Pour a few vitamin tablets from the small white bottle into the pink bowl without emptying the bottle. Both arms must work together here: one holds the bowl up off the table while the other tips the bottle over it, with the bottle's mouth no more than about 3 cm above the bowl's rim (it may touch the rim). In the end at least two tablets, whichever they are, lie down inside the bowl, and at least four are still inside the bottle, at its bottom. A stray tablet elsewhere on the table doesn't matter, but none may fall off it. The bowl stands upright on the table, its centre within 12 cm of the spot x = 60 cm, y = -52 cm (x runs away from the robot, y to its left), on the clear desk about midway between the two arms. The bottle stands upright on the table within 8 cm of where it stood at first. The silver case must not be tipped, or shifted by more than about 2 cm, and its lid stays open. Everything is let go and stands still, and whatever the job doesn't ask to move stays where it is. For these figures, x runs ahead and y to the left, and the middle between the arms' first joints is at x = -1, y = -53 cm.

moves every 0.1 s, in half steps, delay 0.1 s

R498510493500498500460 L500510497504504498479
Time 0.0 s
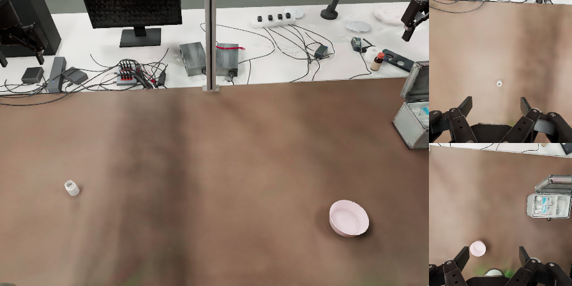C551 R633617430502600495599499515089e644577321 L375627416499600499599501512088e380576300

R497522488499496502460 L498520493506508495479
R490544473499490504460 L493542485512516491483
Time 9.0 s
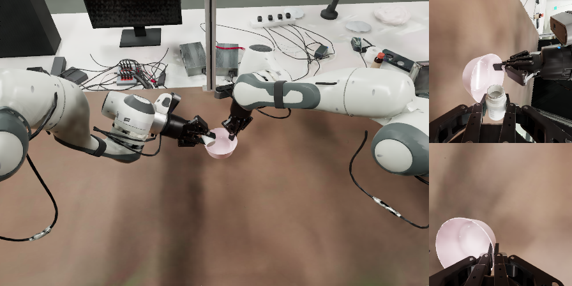C551 R514718431481597485579524557005e602621353 L497702418584553508552415511034e398597329

L512506501482488501490
L516508502473482503490
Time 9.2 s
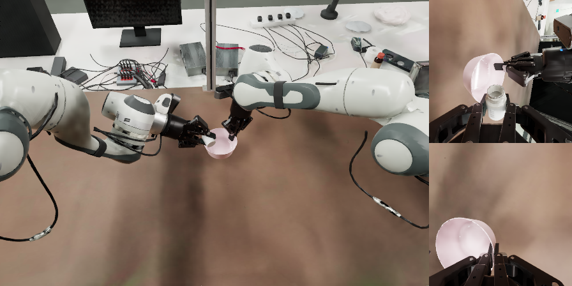C551 R514718431481597486579524557005e602621353 L497702417584553508552416516034e399597329

L518510503470480503490
L518510503469480502490
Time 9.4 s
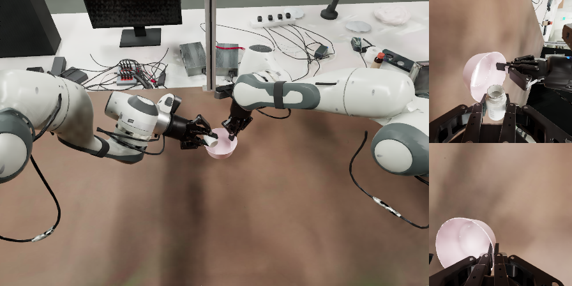C551 R514718431481597486579524557005e602621353 L500703417583555508551420532034e400598329

L516508505470480500490
L516510505470480500490
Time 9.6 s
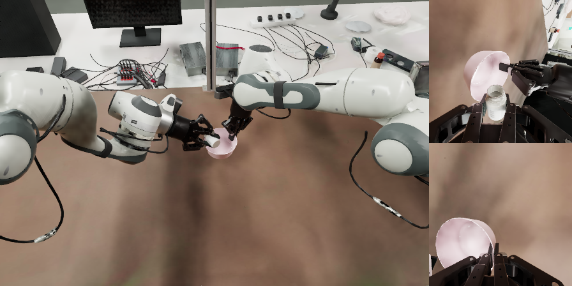C551 R514718431480597486579524557005e602621353 L501704417582556508547424545034e402598330

L512508504471480496490
L511506505470480493490
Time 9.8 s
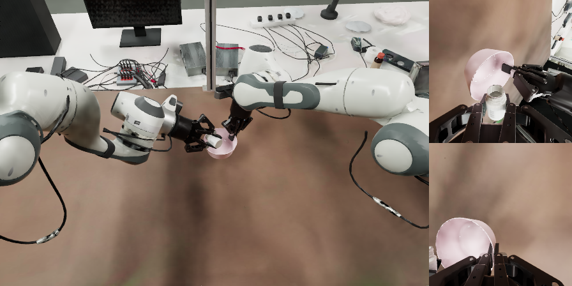C551 R514718431480597486579524557005e602621353 L503705417582557508543430557034e402599330

L506504505471480486490
L508500506472482484490
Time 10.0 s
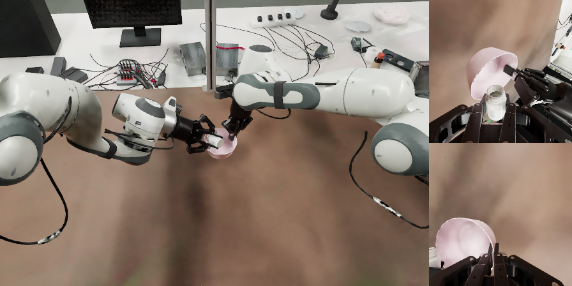C551 R514718431480597486579524557005e602621353 L503705418583555508537434565034e402600331

L505498506474484478490
L505496506475484477490
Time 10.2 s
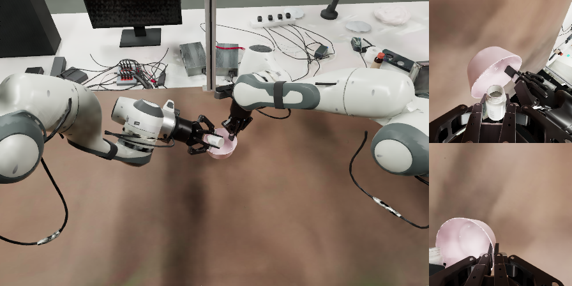C551 R514718431480597486579524556005e602621353 L504705418587549508526441576034e401602333

L502496507476486475490
L502496507477488473490
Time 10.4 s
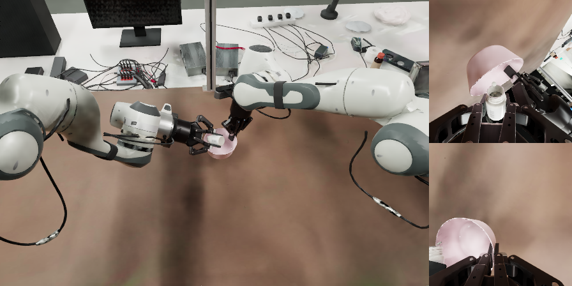C551 R514718431480597486579524556005e602621353 L504705419590543508519445581034e400603334

L501490508478492469490
L498492509480494466490
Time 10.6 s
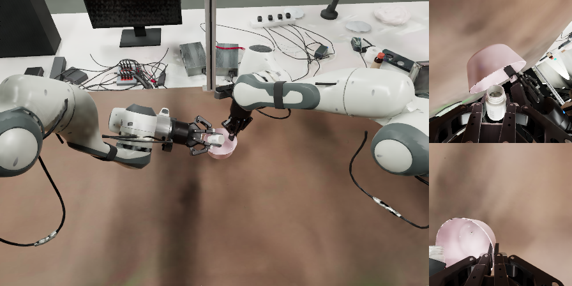C551 R514718431480597486579524557005e602621353 L504704419593535509510451586034e397605336

L497490508483496465490
L498488509486494465490
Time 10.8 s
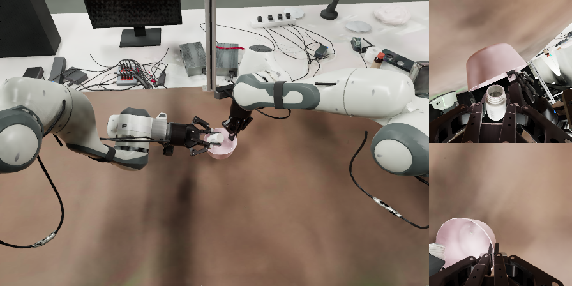C551 R514718431480597486579524557005e602621353 L504704420597523508503457590034e395609339

L498486509486496465490
L497488508483498465490
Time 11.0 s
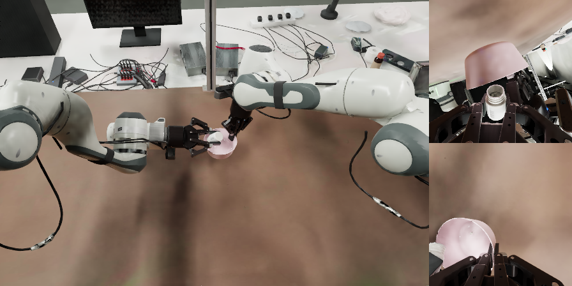C551 R514718431480597486579524557005e602621353 L503702420599511509496462592034e392613342

L494490508482500467490
L496492509481500471490
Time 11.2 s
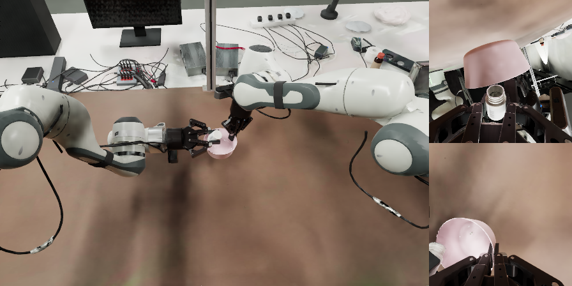C551 R514718431480597486579524557005e602621353 L503701421600499509491469595034e389617345

L498492509485500479490
L500494507492500487490
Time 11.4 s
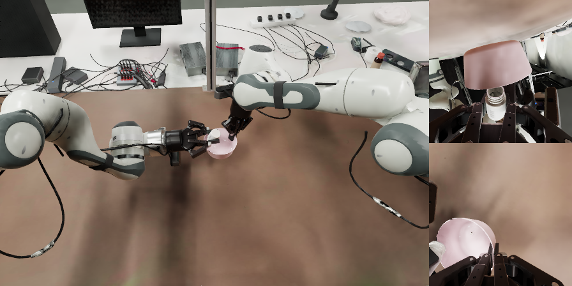C551 R514718431480597486579524557005e602621353 L502701421599490509489477597034e387622347

L499494504498498493490
hold
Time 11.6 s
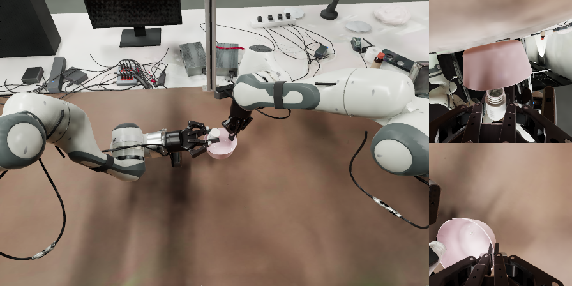C551 R514718431480597486579524557005e602621353 L502700422599487509488479597034e387624348

hold
hold
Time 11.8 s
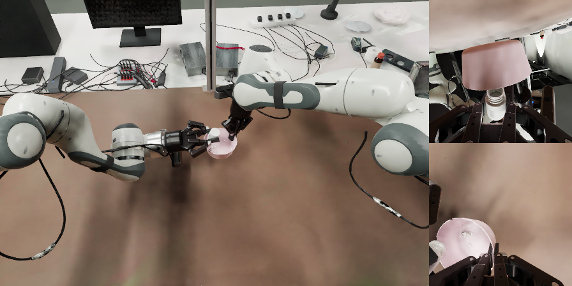C551 R514718431480597486579524557005e602621353 L502700422599486510488479597034e387624348

hold
hold
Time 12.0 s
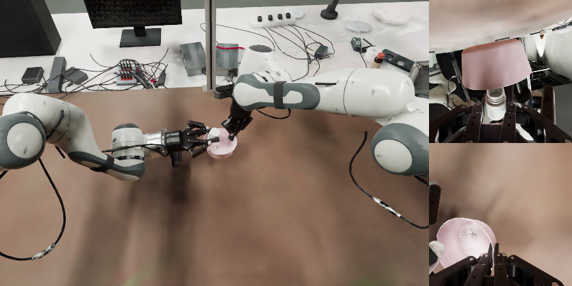C551 R514718431480597486579524557005e602621353 L502700422599486510487479597034e386624348

hold
hold
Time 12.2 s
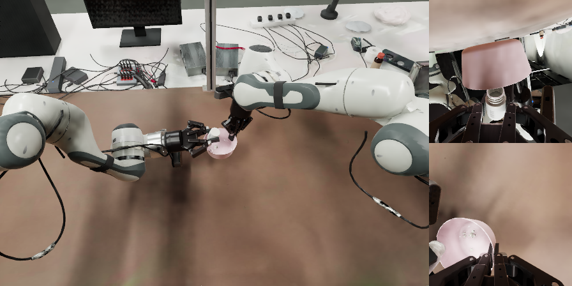C551 R514718431480597486579524557005e602621353 L502700422599486510487479597034e386624348

L503502500504500505490
L504504498507500510490
